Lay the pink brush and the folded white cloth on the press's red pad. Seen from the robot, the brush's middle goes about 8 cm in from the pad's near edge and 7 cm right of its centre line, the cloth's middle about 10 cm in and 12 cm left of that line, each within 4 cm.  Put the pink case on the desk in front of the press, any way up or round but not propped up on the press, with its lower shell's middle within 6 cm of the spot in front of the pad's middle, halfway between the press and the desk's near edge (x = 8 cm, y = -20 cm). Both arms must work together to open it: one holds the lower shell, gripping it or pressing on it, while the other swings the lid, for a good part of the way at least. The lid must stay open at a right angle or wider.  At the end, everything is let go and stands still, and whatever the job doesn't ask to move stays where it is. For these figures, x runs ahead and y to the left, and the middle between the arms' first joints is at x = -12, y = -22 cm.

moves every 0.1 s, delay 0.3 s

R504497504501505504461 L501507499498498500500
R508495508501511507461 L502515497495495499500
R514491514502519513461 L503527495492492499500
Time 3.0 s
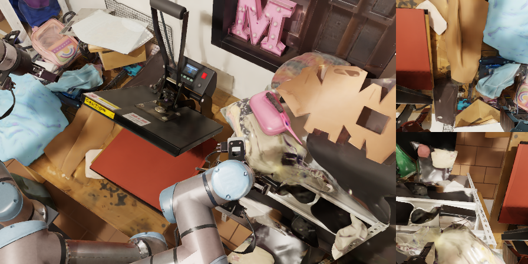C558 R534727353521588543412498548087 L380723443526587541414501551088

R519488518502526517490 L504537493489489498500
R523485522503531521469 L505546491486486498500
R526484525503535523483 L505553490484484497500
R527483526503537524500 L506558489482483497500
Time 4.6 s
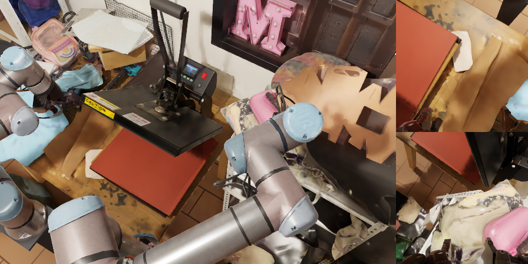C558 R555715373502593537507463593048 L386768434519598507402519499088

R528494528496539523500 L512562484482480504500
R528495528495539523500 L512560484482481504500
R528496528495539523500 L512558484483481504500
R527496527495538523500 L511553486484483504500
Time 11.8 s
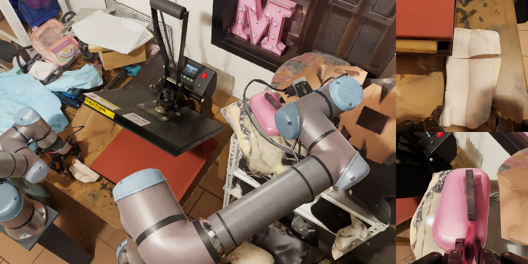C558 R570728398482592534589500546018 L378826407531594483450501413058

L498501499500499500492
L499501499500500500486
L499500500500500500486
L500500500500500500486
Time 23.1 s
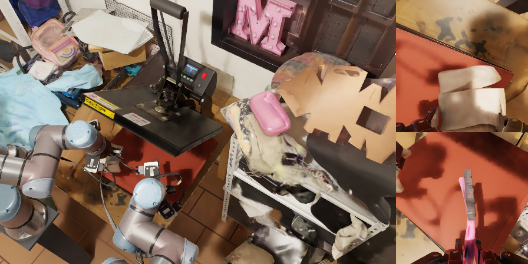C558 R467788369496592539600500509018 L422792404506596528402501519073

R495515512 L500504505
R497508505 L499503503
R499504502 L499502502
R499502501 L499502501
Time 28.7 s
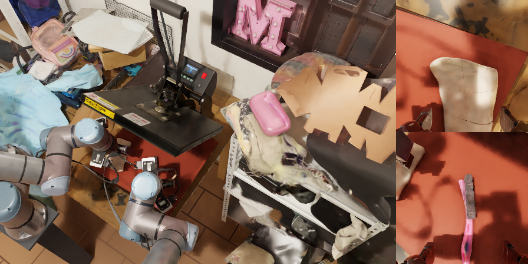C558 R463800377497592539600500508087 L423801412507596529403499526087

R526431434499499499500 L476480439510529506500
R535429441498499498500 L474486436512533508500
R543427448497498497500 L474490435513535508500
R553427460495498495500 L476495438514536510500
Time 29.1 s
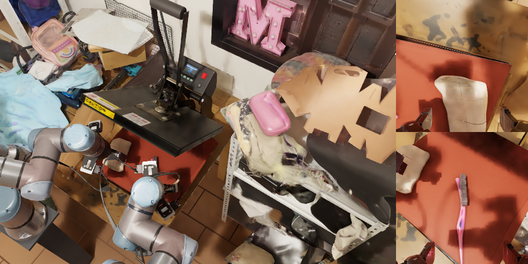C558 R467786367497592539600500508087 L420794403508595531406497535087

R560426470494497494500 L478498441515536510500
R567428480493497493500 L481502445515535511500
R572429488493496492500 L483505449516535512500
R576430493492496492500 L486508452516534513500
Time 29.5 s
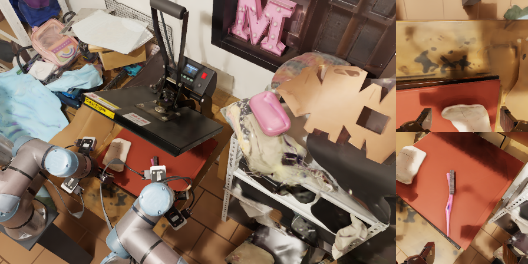C558 R477769354499593536600498510087 L414791387511592538421486559087

R578431496492496492500 L488510454517534514500
R579432499492496492500 L490511457517534514500
R580433501491496492500 L492513458517534515500
R582437509491496491500 L493514460518533515500
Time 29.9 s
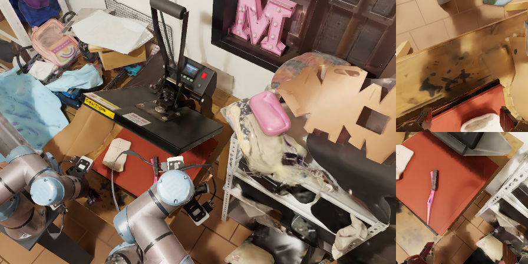C558 R496750351504595530599491513087 L410792373515587546446468578087

R584440515491495491500 L493515460518533516500
R584448527490495491500 L493516461518533516500
R584455537490495491500 L493516461518533516500
R581466550490495491500 L494517461518533516500
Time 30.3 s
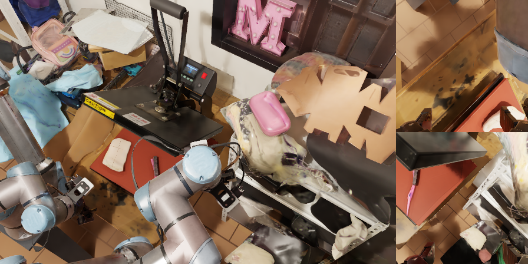C558 R513735351510597524598486517087 L408795364518583553470453583087

R579476560490495491500 L494517461518533516500
R574486570491496492500 L495519461518532516500
R570494577491496492500 L496522461518532516500
R564500578491496493500 L498527465518530516500
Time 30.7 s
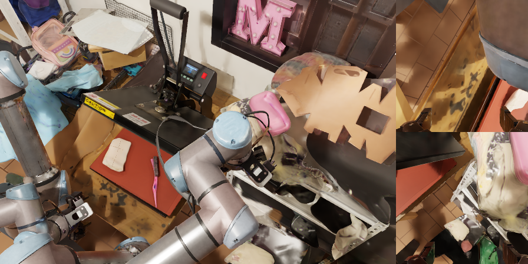C558 R533724359516597517595480523087 L407799354523577559500439579087

R559503577492496493500 L501531468517528516500
R551504569493497494500 L503534474516524514500
R544504560494497495500 L505534479514520513500
R531503543496498496500 L504526486510514509500
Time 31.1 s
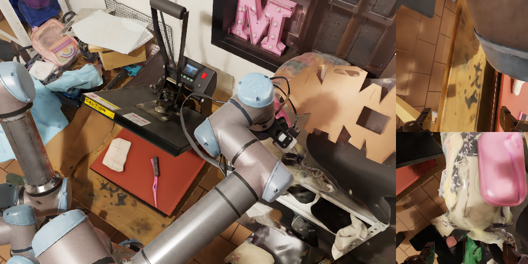C558 R552722378522597509593476528087 L406805344530571564531429563087

R519502528497499498500 L503518491507509506500
R510501515 L502510495504505503500
R505501508 L501505497502503502500
R502501503 L501503499
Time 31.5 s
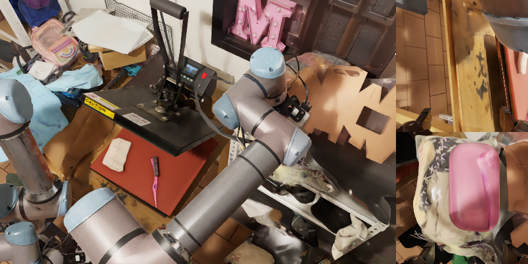C558 R562722392526596505591474532087 L407812339533567567547427550087

hold
hold
hold
hold
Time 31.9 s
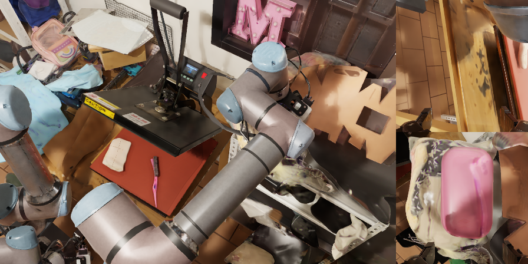C558 R563722394526596505591474532087 L407813339534566567549427547087

hold
R503511498501500499500
R506523497502500498500
R510533498503500497500
R512540498504500497500
R511540501503499498500
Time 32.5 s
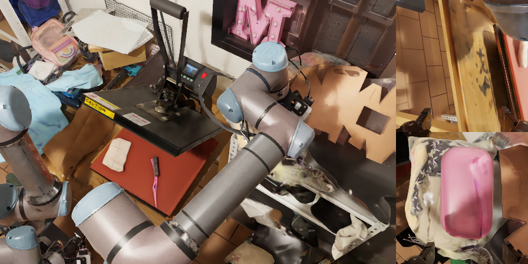C558 R563723394526596504591474532087 L407814339534566567550427547087

R511539502
R508531503
R506524503
R503517506
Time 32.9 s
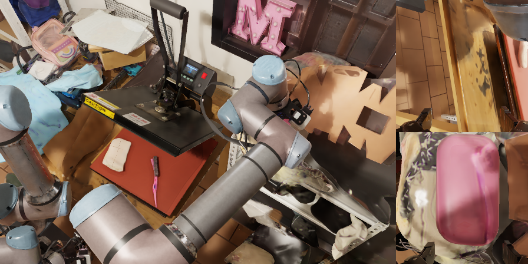C558 R566732393528596507590471531087 L407814339534566567550427547087

R501511508
R499507511
R497504513
R497502510
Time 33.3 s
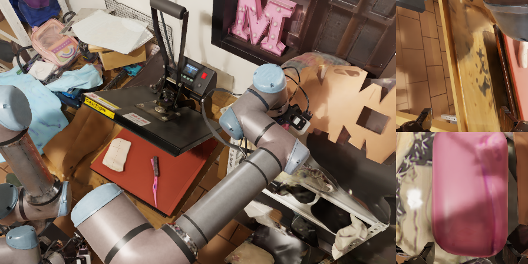C558 R567739394529595508590470531087 L407814339534566567550427547087

R498500507
R499500504
R500500502
hold
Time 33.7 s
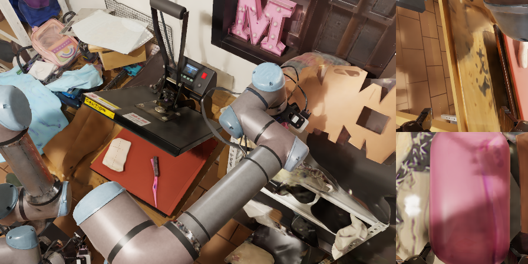C558 R567740397529596508590470532087 L407814339534566567550427547087

hold
hold
R500500500500500500460
R500500500500500500460
R500500500500500500460
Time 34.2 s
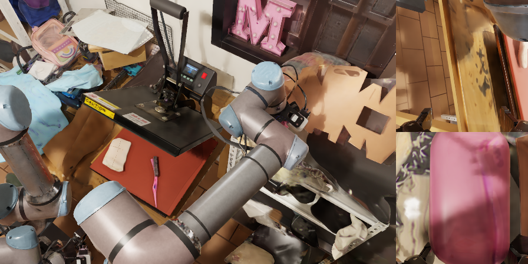C558 R567740397529596508590470532087 L407814339534566567550427547087

hold
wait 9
R500487496 L500500500500500500460
R500474491 L500500500500500500460
R495463478 L500500500500500500460
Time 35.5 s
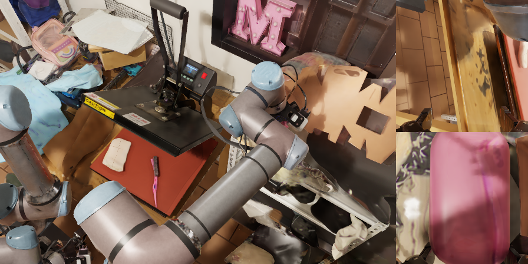C558 R567740397529595508590470532086 L407814339534566567550427547087

R489456465500498499490
R476464447500495499490 L500500500500500500460
R464475433500492499490 L500500500500500500466
R454487421500489500490 L500500500500500500476
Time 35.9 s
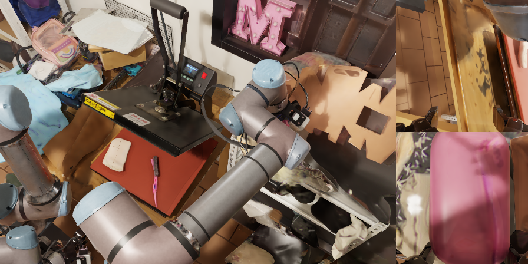C558 R566735395528596507590471532086 L407814339534566567550427547065

R448495415500488500490 L500500500500500500476
R444500412500487500490 L500500500500500500488
R442502410500487500490
R440506411500486500490
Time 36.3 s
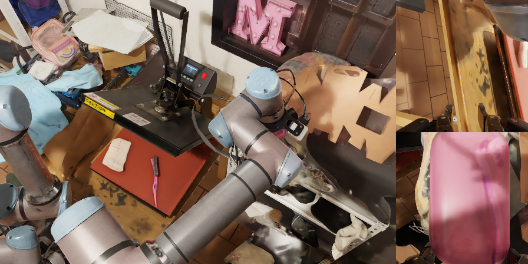C558 R558728378528595509588470538086 L407814339534566567550427547025

R438508413500486500490
R433515418500486500490
R429520424500485500490
R423529435500485500490
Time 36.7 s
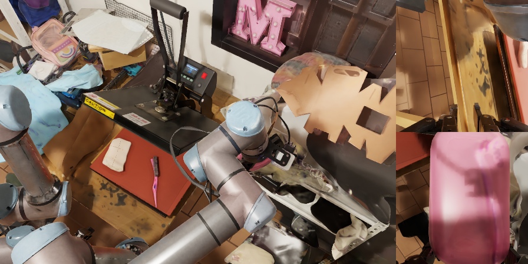C558 R544728357527595513583470547086 L407814339534566567550427547023

R418537445501485500490
R415546461501485500490
R413552473501486500490
R413558487501487500490
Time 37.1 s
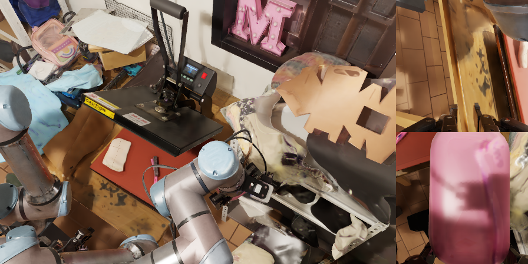C558 R529732340526595515577470556086 L407814339534566567550427547023

R414562498500487500490
R415565506500488500490
R417567511500488500490
R417567513501489499490
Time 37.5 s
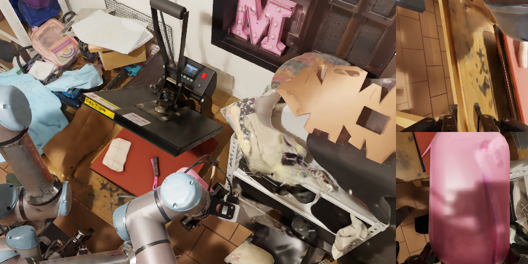C558 R508743333523595519570470565086 L407814339534566567550427547023

R418567515501489499490
R417568515501489499490
R417568515501489500490
R420570515501490500490
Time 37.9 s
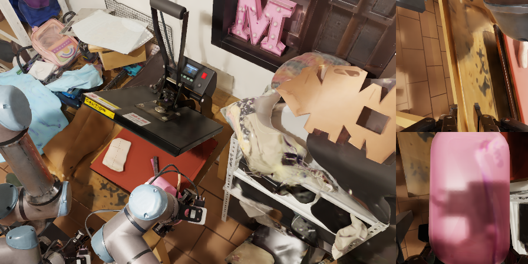C558 R488759335521595521563470571086 L407814339534566567550427547023

R423571514501490500490
R430574512500491500490
R437577510500493500490
R449580506500495500490
